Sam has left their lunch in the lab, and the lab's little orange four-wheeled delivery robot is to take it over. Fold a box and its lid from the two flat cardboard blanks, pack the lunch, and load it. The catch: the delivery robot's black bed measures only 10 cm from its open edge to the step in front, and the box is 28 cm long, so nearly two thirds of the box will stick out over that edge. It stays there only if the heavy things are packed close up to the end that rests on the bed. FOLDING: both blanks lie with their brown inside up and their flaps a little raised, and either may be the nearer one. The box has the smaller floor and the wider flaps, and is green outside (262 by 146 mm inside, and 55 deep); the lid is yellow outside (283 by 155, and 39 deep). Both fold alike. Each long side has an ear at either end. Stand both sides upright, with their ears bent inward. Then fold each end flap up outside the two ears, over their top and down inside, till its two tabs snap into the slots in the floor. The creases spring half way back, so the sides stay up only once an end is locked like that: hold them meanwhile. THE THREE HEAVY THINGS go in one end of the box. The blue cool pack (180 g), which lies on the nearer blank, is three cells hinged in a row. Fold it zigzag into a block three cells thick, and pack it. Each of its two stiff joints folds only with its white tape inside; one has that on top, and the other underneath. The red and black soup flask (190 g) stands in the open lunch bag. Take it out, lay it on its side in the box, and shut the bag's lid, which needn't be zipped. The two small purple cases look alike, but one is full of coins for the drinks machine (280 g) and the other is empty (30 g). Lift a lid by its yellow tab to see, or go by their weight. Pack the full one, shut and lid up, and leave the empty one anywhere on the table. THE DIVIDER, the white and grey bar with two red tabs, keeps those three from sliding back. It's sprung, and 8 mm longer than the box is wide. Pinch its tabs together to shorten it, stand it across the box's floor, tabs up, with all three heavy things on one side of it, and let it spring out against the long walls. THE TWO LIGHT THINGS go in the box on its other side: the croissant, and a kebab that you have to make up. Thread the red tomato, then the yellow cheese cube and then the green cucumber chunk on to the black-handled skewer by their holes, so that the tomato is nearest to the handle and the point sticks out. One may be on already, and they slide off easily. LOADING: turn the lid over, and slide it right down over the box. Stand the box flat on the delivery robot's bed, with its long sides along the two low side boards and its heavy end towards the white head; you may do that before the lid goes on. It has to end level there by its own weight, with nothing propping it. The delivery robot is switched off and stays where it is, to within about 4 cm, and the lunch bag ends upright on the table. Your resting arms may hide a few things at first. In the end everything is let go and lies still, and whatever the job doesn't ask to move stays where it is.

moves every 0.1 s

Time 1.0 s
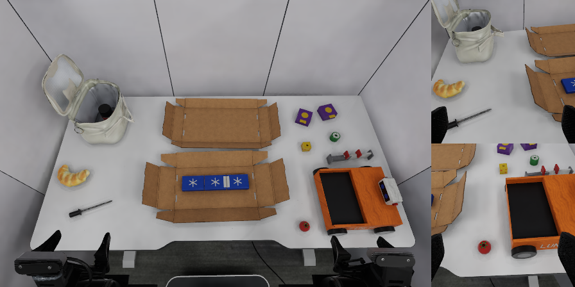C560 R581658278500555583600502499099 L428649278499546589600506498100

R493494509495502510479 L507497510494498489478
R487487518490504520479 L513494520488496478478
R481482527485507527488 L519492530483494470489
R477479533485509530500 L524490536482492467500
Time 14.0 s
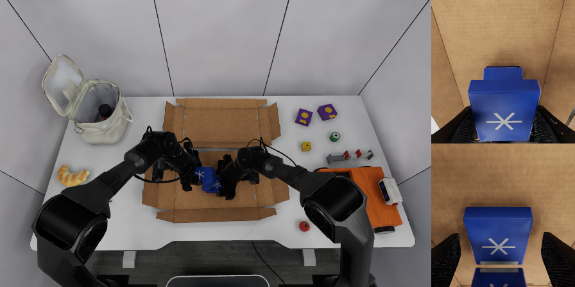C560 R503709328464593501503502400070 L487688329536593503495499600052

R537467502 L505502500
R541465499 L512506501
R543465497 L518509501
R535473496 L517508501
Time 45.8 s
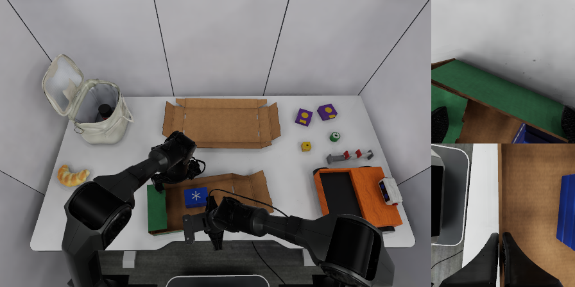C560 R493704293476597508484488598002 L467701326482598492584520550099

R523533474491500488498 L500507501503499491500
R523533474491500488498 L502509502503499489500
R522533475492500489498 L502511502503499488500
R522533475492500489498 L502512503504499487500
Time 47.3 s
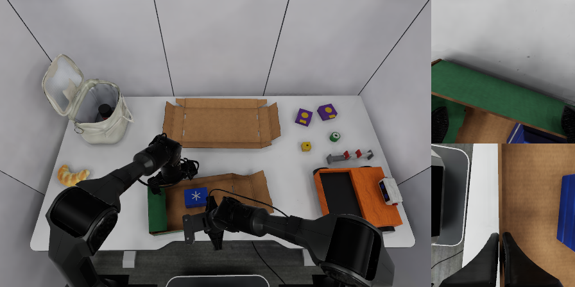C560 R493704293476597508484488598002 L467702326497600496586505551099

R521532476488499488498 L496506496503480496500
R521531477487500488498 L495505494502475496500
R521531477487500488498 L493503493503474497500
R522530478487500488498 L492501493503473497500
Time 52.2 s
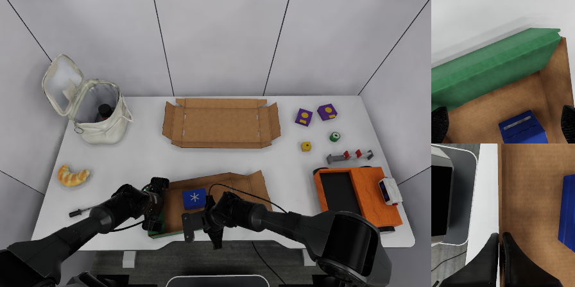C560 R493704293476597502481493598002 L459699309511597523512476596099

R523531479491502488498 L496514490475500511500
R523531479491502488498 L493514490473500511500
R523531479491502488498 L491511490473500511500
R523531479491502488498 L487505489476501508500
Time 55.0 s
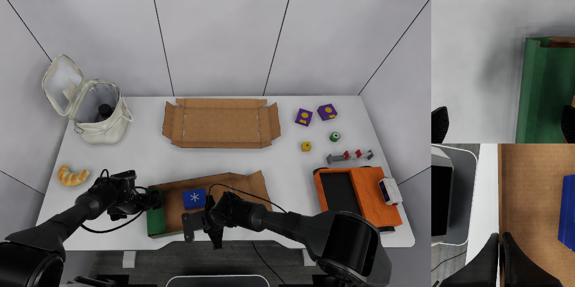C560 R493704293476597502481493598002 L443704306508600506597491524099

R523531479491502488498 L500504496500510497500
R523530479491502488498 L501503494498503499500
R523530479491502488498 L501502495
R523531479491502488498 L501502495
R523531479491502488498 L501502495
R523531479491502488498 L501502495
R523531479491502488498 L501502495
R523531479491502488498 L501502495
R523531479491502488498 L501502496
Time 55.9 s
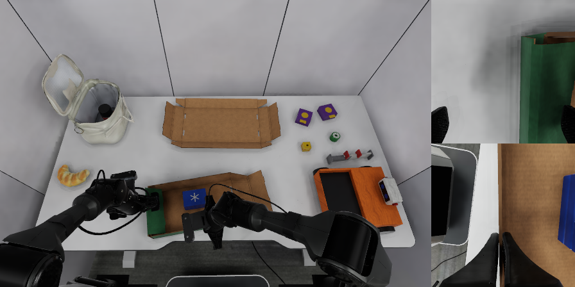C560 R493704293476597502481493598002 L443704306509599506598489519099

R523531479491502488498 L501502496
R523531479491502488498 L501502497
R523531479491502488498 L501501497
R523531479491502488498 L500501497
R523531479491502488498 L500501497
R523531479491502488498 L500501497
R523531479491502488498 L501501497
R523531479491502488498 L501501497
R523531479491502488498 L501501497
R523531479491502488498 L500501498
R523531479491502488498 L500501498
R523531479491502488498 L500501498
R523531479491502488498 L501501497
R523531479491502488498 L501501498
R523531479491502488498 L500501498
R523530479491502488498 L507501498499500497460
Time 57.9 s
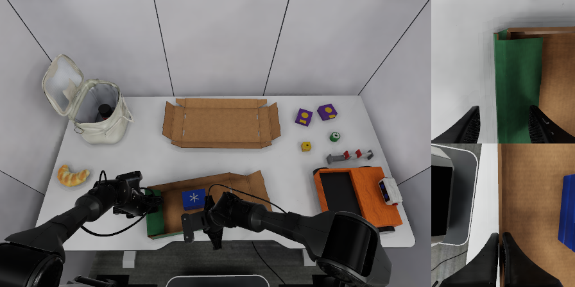C560 R492704292476597502481493598002 L449704306517598507596482519040

R524531480491502488498 L512503498500501497494
R524531479491502488498 L509505499500500499500
R523531479491502488498 L508506501500499500500
R524531479491502488498 L507507504500499502500
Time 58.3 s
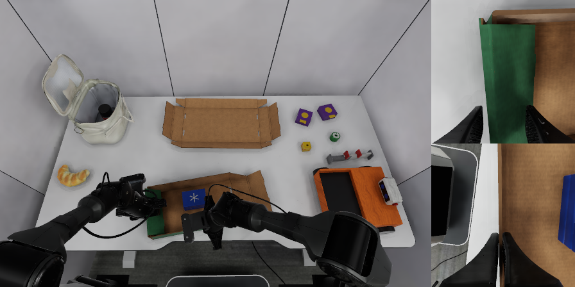C560 R492704292476597502481493598002 L451705303518598504597481517037

R524531480491502488498 L506507506
R524531480490502488498 L504505508502498502500
R524532480490502488498 L502503509503498501500
R524531479491502488498 L502501510503498501500
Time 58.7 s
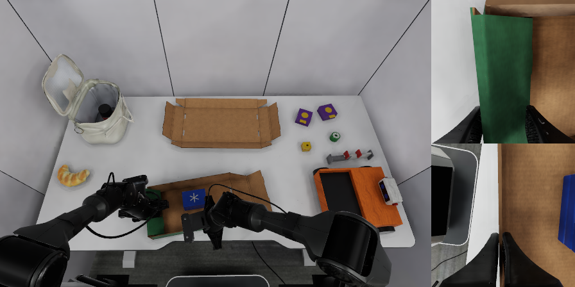C560 R492704292476597502481493598002 L452706303517598503597483518037

R524531479491502488498 L501501510503499500500
R524531479491502488498 L501501509503499500500
R524532479491502488498 L501501510503499500500
R524532479491502488498 L501501509503499500500
R524532480490502488498 L501501509503499500500
R524532480490502488498 L501501509503499500500
R524532479491502488498 L501501509503499500500
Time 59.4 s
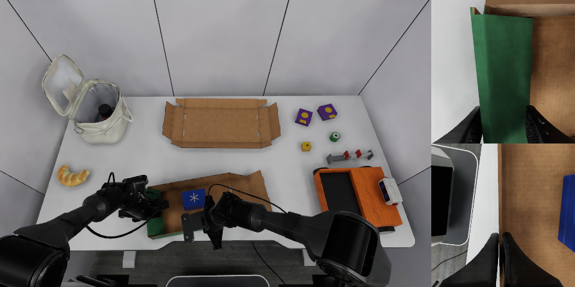C560 R492704292476597502481493598002 L452707303517599503597483518037

R524531479491502488498 L501501509503499500500
R524532479491502488498 L501501509503499500500
R524532479491502488498 L501500508503499500500
R524532480491502488498 L501499508
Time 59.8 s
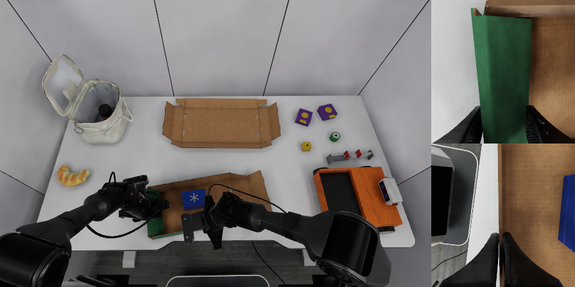C560 R492704292476597502481493598002 L452707303517599503597483518037

R524532480491502488498 L501498507
R524532480491502488498 L501498507
R524532480491502488498 L501498507
R524532480491502488498 L501498507
R524532480491502488498 L501498507
R524532480491502488498 L501498507
R524531479491502488498 L501498506
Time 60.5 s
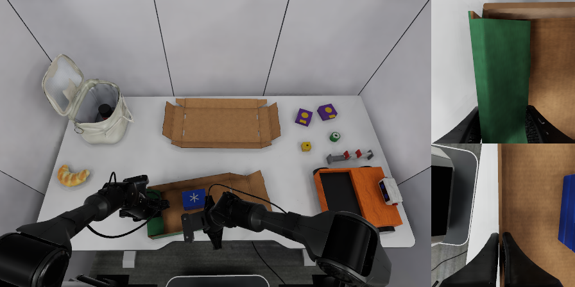C560 R492704292476597502481493598002 L452707303517599503597483518037

R524531480491502488498 L500498505
R524532480491502488498 L500498505
R524532480490502488498 L500498505
R524532479491502488498 L501498505
R523530480491502488498 L498500504501499503464
R522529481491502489498 L496501503500499506464
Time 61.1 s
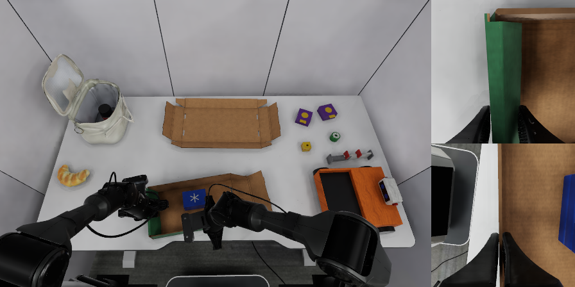C560 R493704292477597501482494598002 L451708303514599503597486518018

R518524485493501491498 L497501502500499507477
R515521488495500493498 L500501502500498506488
R513520488496500493498 L500501502500498505489
R512518489496499494498 L499502502500498504489
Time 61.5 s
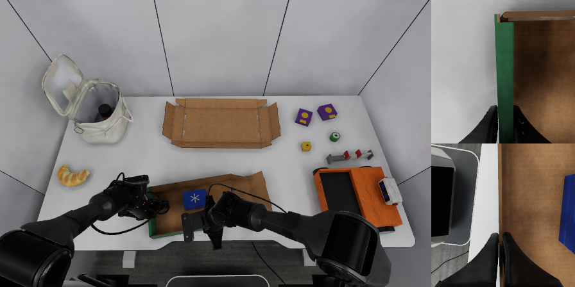C560 R493704292477597501482495598002 L450708303507600503598493518011

R512516490496499494498 L499502502500499503490
R510514492497500495498 L499502502499498503490
R508513492497499495498 L498502502499498503491
R507511493498499496498 L498503501499498503491
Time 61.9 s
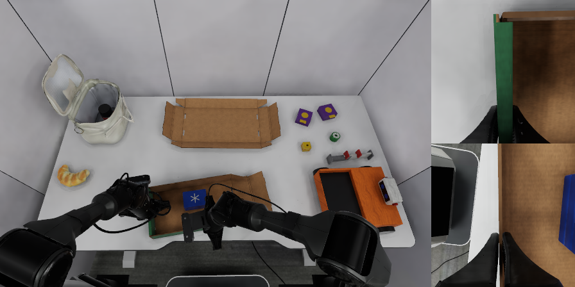C560 R493704292477597501482495598002 L450708303504600503598496518009

R505509495498499497498 L498503501499498503491
R505509495498499497498 L498503501
R505509494498499497498 L498503501
R505509494499499497498 L498503501
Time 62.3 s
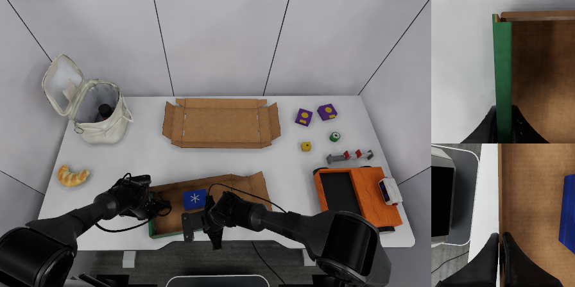C560 R493704292477597501482495598002 L450708303502600502598498518009

R505509494498499497498 L498503501
R505509494498499497498 L498503501
R505509495498499497498 L498503501
R505509494499499497498 L498503501
R505509494499499497498 L498503501
R505509494498499497498 L498503501
R505509495498499497498 L498503501
R505507495498499497514 L498503501
R505505495498499497514 L498503501
R503492496499499497511 L499503501
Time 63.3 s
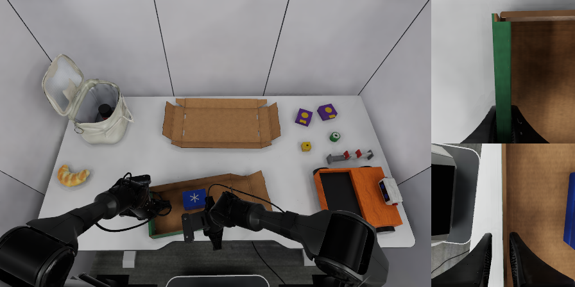C560 R493705292478598501482495598015 L449708303502600502598498519009

R501475498 L499502501
R506462499499501499500 L499502500
R513455499498503500500 L499503499
R520465498496513499500 L498503498499500501492
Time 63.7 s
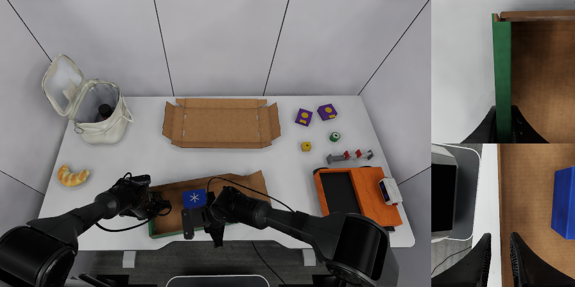C560 R495695293479598500485496599015 L449708303502600502598498519009

R524478498494523499500 L498504496
R525488497492531498500 L497505494499501501492
R526494496491534498500 L496506492498502501492
R526497495491536497500 L496506492
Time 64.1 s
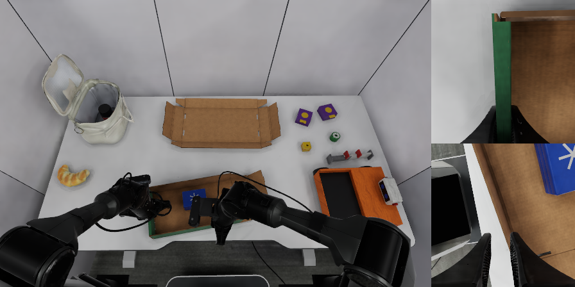C560 R501691294480598501518503598015 L449708303501600502598498519009

R526497495491536497500 L497505493
R526498495491537497500 L497505494
R526498496491537498500 L497505494
R525499496491538498500 L497505494
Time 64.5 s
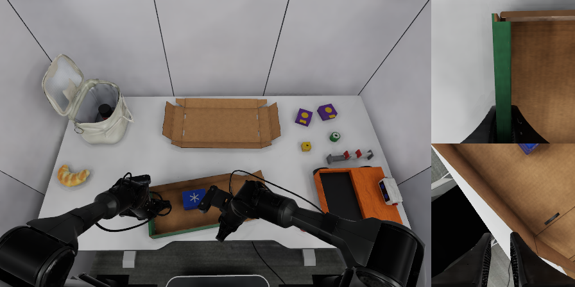C560 R508691294482598500556510582015 L449708303501600502598498519009

R525499495491538498500 L497505494
R525499494491538498500 L497505495
R526500494492537498500 L497505495
R527501494492536498500 L497505494
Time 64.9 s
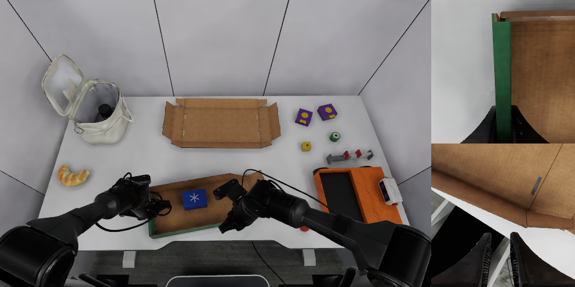C560 R516691294484599500585513551015 L449708303501600502598498519009

R527503494492536498500 L497505494
R533511495493529499500 L497505494
R538518495495523499500 L497505495
R527514495497512500500 L497505494
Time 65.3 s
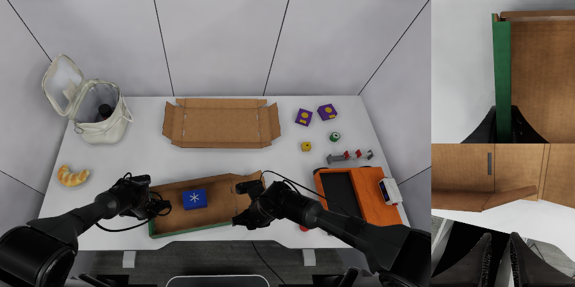C560 R527696294488599498597512521015 L449708303501600502598498519009

R512506496499506501500 L497505494
R502499497 L497505494
R499498497 L497505494
R500498497 L497505495
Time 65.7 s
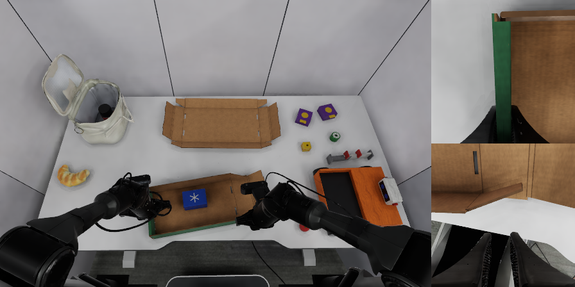C560 R529697294488599499598512518015 L449708303502600502598498519009

R500498497 L497504495
R500498496 L497505494
R500498496 L497505494
R500498496 L497505494
R500498496 L497505494
R500498496 L497505494
R500498496 L497505494
R500499497 L497505494
R500500498 L497505494
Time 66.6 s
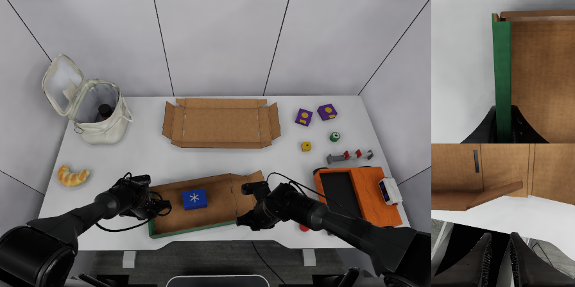C560 R529696293487599499598513517015 L449708303502600502598498519009

L497504494
L497504494
L497505494
R499514504500498500500 L497505494
R498528509500497500500 L497504494
R496527520500497500500 L497504494
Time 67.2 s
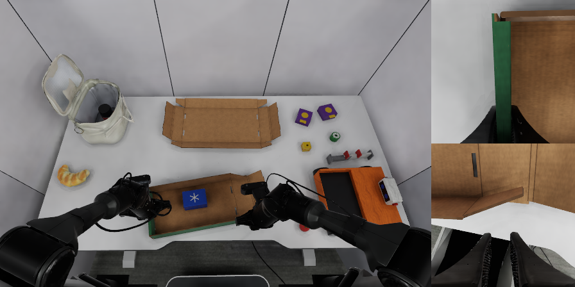C560 R528700295486599498597514518015 L449708303502600502598498519009

R495520529 L497505494
R494507529 L497505494
R493499527 L497505494
R495486521 L497504494
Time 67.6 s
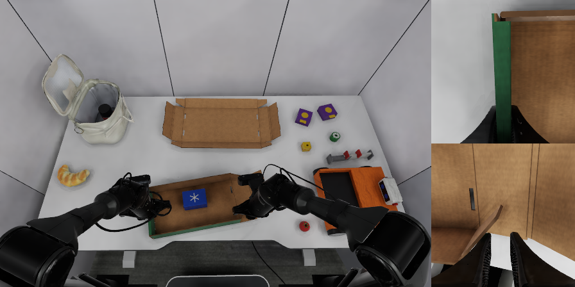C560 R527703303486599499597514518015 L449708303502600502598498519009

R498475517 L497504494
R495476535 L497505494
R491480556 L497505494
R486488577 L497504494
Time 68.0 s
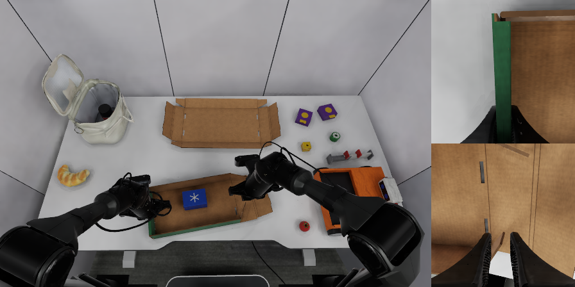C560 R523696317484599500597516517015 L449708303502600502598498519009

R486496585499497498500 L497504494
R490509569499497497500 L497505494
R495520550499497497500 L497505494
R500524520498497497500 L497505494
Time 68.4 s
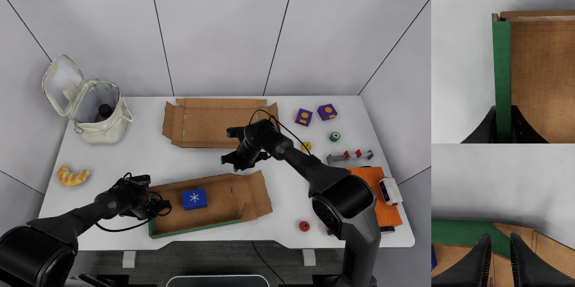C560 R518699339484599499597516517015 L449708303502600502598498519009

R503524501498497497500 L497505494
R505516485499498498500 L497505494
R506512477 L497505494
R505504476 L497505494
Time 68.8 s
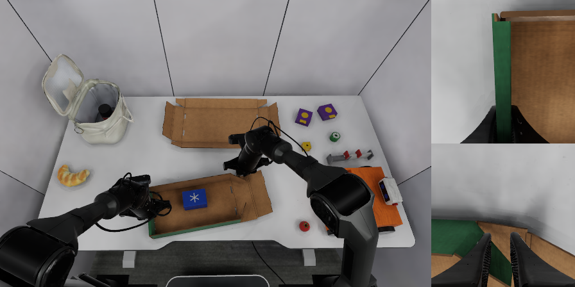C560 R521704335486599497598514517015 L449708303502600502598498519009

R503497477 L497505494
R507488478 L497505494
R512480479 L497505493
R524480482500498502500 L497505493
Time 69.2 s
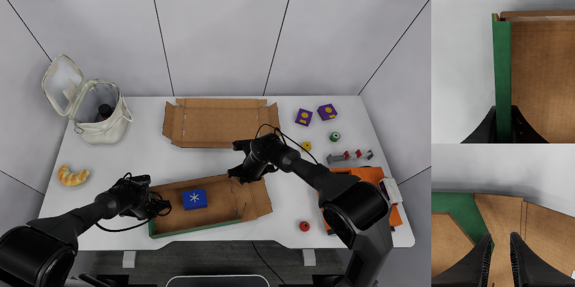C560 R524700328486599498597515518015 L449708303502600502598498519009

R535483484499498504500 L497505493
R547493487498498508500 L497505494
R553500490498498511500 L497505494
R554505493498498513500 L497504494
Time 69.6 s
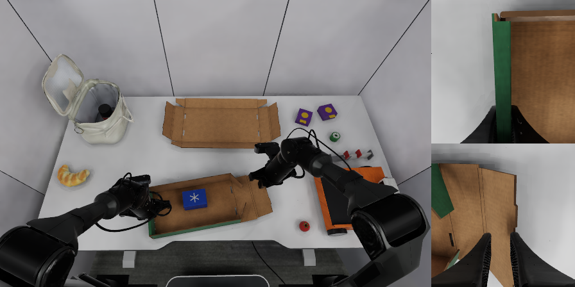C560 R540698324477597494596524517015 L449708303502600502598498519009

R553505494499498514500 L497505494
R534503496500497510500 L497505494
R515501498501497505500 L497505493
R502499499501497502500 L497505494
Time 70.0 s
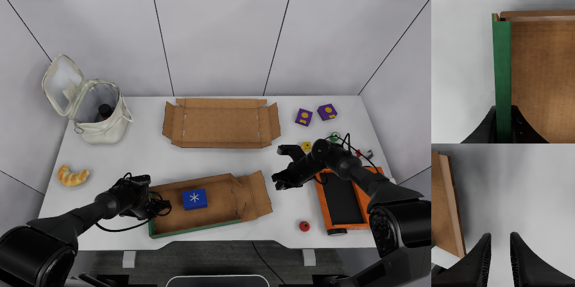C560 R551699323467594494593533517015 L449708303502600502598498519009

R499499499 L497505494
R498499499 L497505494
R498499499 L497505493
R498499499 L497505493
R498499499 L497505493
R498499499 L497505493
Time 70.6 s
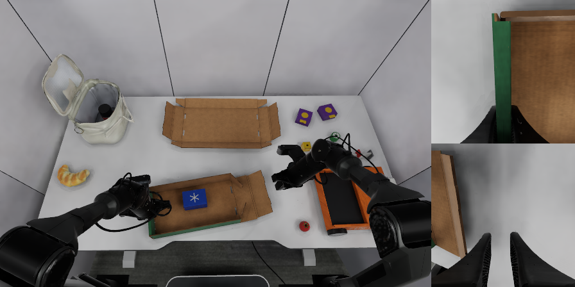C560 R551699323467594494592534518015 L449708303502600502598498519009

L497505493
L497505494
L497505494
R496511498499500502521 L497505494
